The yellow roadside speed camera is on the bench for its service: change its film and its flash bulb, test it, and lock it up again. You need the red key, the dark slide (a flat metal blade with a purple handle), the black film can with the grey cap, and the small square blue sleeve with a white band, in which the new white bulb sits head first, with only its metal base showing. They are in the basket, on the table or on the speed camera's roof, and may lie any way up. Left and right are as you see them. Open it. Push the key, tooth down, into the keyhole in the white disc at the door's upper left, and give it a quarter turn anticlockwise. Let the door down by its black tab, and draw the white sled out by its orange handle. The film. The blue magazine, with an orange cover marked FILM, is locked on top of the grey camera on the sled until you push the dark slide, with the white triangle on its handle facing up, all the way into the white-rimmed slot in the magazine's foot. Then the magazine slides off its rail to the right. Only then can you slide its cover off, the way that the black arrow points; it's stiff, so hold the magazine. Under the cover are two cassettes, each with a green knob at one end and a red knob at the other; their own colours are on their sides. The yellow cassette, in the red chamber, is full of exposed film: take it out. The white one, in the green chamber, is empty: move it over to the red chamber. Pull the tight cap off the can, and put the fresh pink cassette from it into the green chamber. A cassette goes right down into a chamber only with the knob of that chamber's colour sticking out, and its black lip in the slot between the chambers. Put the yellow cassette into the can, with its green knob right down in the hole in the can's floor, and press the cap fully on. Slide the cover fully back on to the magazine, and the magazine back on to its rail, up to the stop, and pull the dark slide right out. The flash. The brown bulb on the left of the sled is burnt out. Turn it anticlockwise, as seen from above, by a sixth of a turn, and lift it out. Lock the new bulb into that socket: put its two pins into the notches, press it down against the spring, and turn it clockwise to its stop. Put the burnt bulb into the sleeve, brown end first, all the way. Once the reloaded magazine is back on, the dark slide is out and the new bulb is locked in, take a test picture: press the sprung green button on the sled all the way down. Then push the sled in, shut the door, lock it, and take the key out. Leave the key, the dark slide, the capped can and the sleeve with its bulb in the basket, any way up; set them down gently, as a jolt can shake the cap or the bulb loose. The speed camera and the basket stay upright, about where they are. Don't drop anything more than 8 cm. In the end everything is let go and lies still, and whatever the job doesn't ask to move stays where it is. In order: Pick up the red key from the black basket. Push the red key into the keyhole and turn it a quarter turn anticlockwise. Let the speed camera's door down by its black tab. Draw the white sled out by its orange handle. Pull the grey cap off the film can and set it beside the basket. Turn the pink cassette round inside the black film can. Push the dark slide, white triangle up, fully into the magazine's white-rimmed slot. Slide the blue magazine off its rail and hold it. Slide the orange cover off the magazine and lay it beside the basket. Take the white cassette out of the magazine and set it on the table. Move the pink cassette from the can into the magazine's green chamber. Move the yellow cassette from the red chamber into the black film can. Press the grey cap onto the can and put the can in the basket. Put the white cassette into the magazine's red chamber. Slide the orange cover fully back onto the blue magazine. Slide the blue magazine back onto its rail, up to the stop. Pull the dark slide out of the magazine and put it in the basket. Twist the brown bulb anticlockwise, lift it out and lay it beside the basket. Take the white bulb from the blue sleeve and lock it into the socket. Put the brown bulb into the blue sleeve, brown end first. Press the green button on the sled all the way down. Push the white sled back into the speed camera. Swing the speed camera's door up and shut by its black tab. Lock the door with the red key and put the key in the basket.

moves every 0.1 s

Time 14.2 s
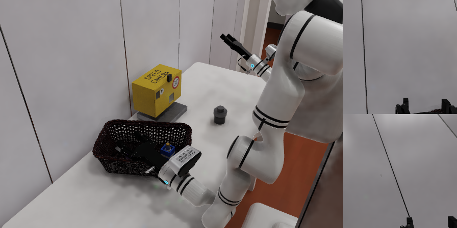C535 R557619567433456560552530580062e617606501 L468643426424479562560513579063e542610372

R496506495501494494500 L502501500493503496460
R493512491503489489500 L504501500487506493460
R494513490503488486500 L503500492482508491471e461453427
R494514488503488486500 L500500488481508491490e467451443
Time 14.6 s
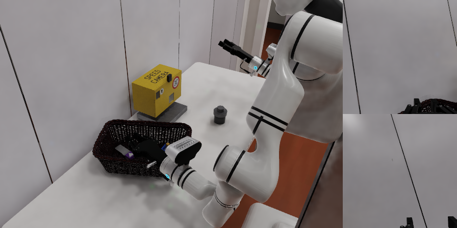C535 R554625563421465550545522586062e621603508 L471644428427494569567518572024e532600352

R494507488503487487500 L500501490482507491500
R493511485503487486500 L501502492483507492500
R492509483503487486500 L502502494483508492500
R493510481503488485500 L502501495483507492500
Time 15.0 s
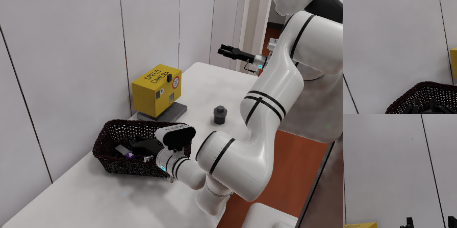C535 R551630554406483531530510595062e623592522 L473645427438524575578525557022e521580339

R493509477501489485500 L502501495483507491500
R493508476502490485500 L501501495483507491500
R492507471502490484500 L500499495484507492500
R492508469502490484500 L502499496484507492500
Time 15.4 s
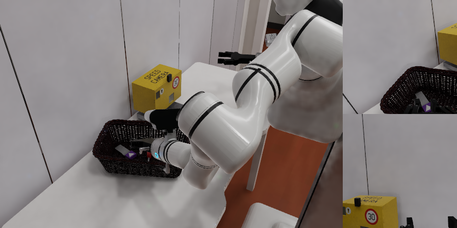C535 R549635542402506517517502599062e619580533 L475646426450548572587525543022e514561337

R495503482501494491500 L500499497490505496500
R496503482501495491500 L500499498491505496500
R496508471502492486500 L504501497486506493500
R495503480501494491500 L501497500491504495500
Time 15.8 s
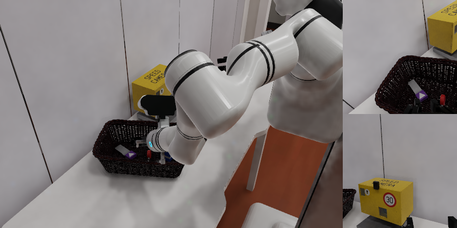C535 R548638533402520509509499600062e614572537 L476647425460562567591524532022e509550340

R496503482501494491500 L499497500491504495500
R498508472501491486500 L504501497486506493500
R496507469501489486500 L502496500485507493500
R495505474501490488500 L501495502488506493500
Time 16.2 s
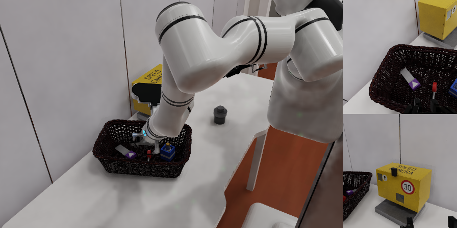C535 R546641522408538496495498600062e606562539 L478647423473578556596518520022e505536350

R497504481501493491500 L500495503491505496500
R498503486501494493500 L500497502492504496500
R499504487500495493500 L501497503493504496500
R498503488500495494500 L500497503495503497500
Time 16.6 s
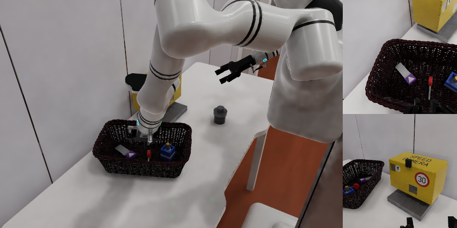C535 R546642515413548489487499599062e600555539 L479647423481586548598514513022e503529358

R499502491501496495500 L502499502496503498500
R500502493501497496500 L502500500496502498500
R499501493500497497500 L502500501496502498500
R500501496
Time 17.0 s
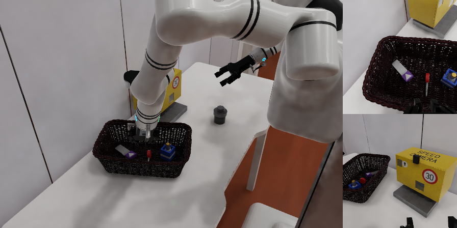C535 R546643512416552486482499598062e596552538 L479647423485589543599513510022e503526363

L503499501493504496500
L505501498487506492500
L505498503485508491500
L508500501484508491500
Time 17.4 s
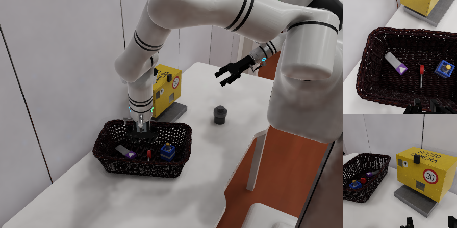C535 R546643512416553485482499598062e596552538 L480647422497596527600503501022e502524372

L507500501491505494500
L505500502497502498500
L502501499
hold
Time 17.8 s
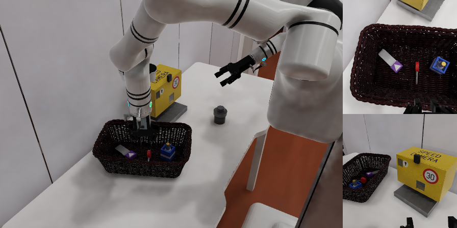C535 R546643512416553485482499598062e596552538 L481647423501598522600500498022e501525377

hold
hold
L501514506499501499500
L500527513499502498500
L503525511
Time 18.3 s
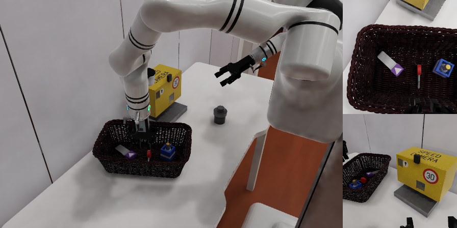C535 R546643512416553485482499598062e596552538 L481653426502598521600499496022e499530381

L505525507
L502525508499500499500
L502524509
L503517506
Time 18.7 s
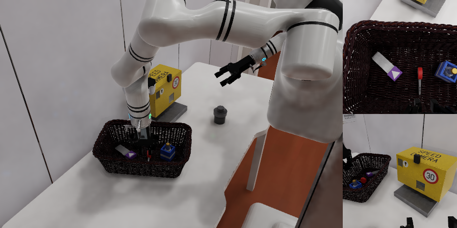C535 R546643512416553485482499598062e596552538 L481662429503598520600498496022e498538385

L502514503
L500513503500500499500
L501512503
L502510502
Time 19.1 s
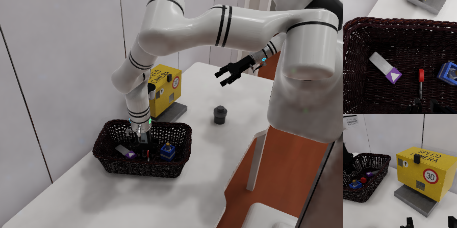C535 R546643512416553485482499598062e596552538 L481666430504598520600497496022e497542387

L502508502
L501507502
L501507502
L500507502
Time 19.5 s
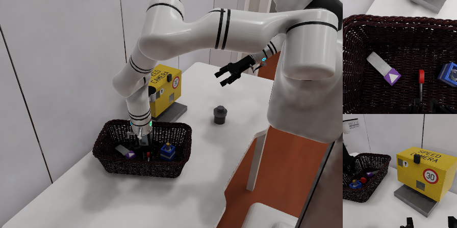C535 R546643512416553485482499598062e596552538 L482669431504598520600497496022e497545388

L500506502
L500503501
hold
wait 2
L500502501
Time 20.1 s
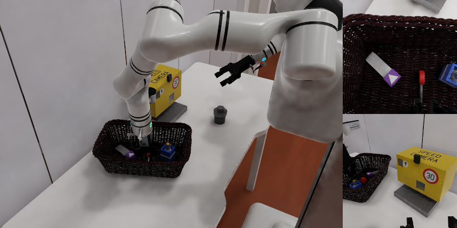C535 R546643512416553485482499598062e596552538 L482670431504598520600497496022e497546388

L500505503
L500505503
L501505503
L501506503
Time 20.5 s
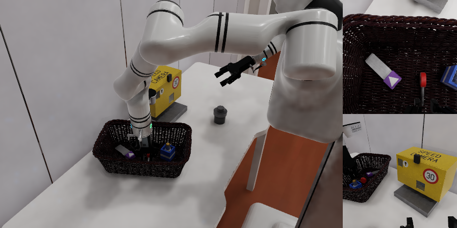C535 R546643512416553485482499598062e596552538 L482672433504598520600497496022e497548389

L501506503
L501505503
L501506503
L501505503
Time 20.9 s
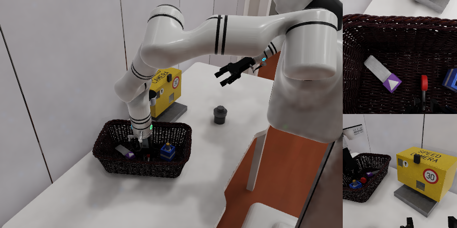C535 R546643512416553485482499598062e596552538 L482674434504598521600497496022e497550390

L501505502
L501506503
L502506502
L502506502
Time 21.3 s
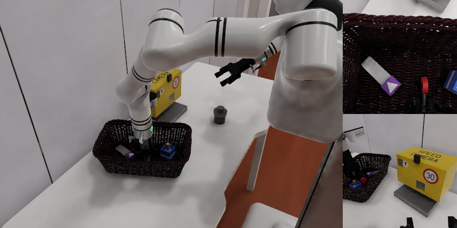C535 R546643512416553485482499598062e596552538 L482677435504598520600497496022e497552391

L501506503
L501505502
L502505501
L500505500
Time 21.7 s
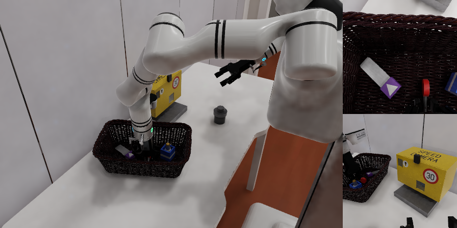C535 R546643512416553485482499598062e596552538 L482678436504598520600497496022e498554392

L501504501500500499489
L501502500500500499489
L502502500500500499483
L501501500500500500488
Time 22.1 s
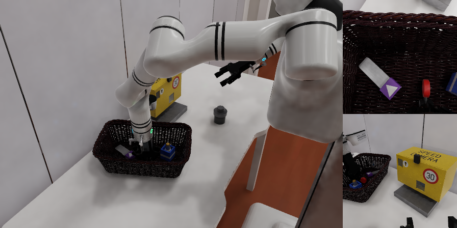C535 R546643512416553485482499598062e596552538 L482679436505598520600496495006e498556392

hold
hold
hold
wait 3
L500494500
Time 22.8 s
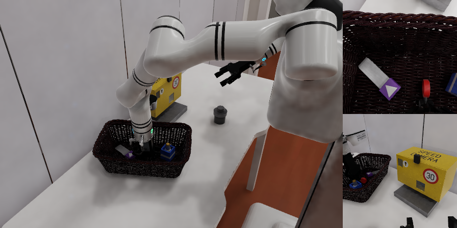C535 R546643512416553485482499598062e596552538 L482679436505598520600496496006e498555392

L500487500
L498480502
L496476501
L496484501
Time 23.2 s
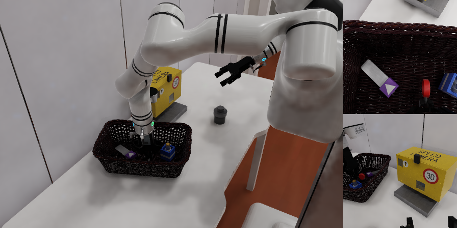C535 R546643512416553485482499598062e596552538 L483672436505598520600496496006e497549391

L496494501
hold
hold
hold
R497499496494505498480 L507491511508502500496
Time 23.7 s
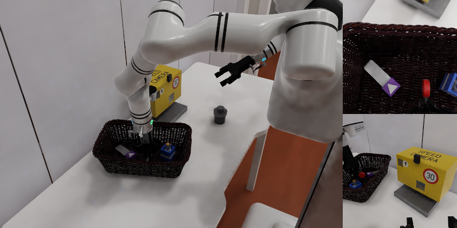C535 R546643512416553485482499598062e596552538 L482672436504598520600496496006e497548391

R494498492487510496480 L515482521515503501496
R494498495492507498487 L507487511510501501496
R494498496492507498500 L505487512511501501496
R493498492487510497500 L512482520516503501496
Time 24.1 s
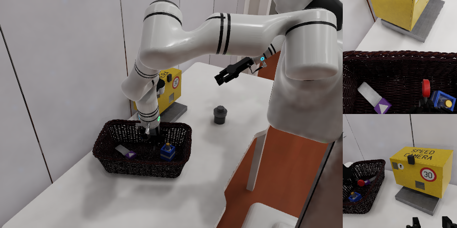C535 R544643509417555487497517598043e595551538 L489664445506591540599498489006e496547381

R494498494492506498500 L509489510510501500496
R495499495492506498500 L506489509509500501496
R493498492487510497500 L513482520515502501496
R492497490486512496500 L517480521518503500496
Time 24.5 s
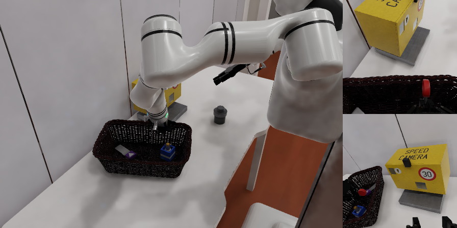C535 R541642506418556489510533594043e594550537 L495657453507581558599502485006e497550370

R492498491486512495500 L515482517517502500496
R495499495492506497500 L510492507509500500496
R495498495492506498500 L511492509510501500496
R494498493487510497500 L515483520515503500496
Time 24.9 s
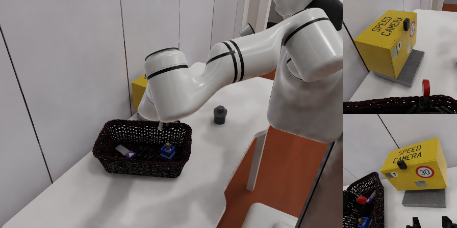C535 R539642504420559490522545587043e593548537 L498651459507571570598507483006e500558360

R495498494491506498500 L513492510509501498496
R495499495492507497500 L507501500
R493498493488510496500
R493497490485511496500
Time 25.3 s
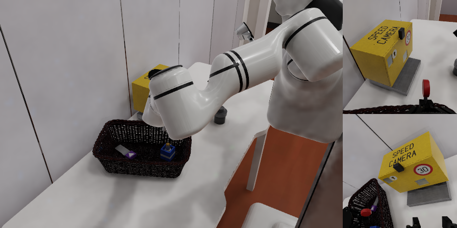C535 R537641500421561490537559572043e591546536 L502649461510565575598506482006e502563356

R493498491485511496500
R493498491486511495500
R493498491486511495500
R492497491485511496500
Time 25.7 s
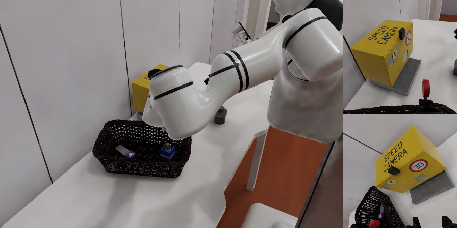C535 R534640496424564489552569550043e590544536 L502649461509565575598506482006e502563356

R493498492485511496500
R493498492485511495500
R493498492485511495500
R492497491486511496500
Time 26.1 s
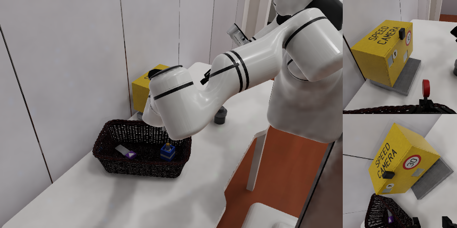C535 R531639493427567487563574524043e590542535 L502649461509565575598506482006e502563356

R493498491485511496500
R494498491485510496500
R493498493486510495500
R493498493485511495500
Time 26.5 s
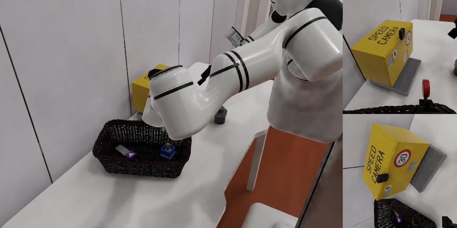C535 R529638488429568483570572497043e591540536 L502649461509565575598506482006e502563356

R492497493485511496500
R493499494485511496500
R494499494485511496500
R494499494485512496500
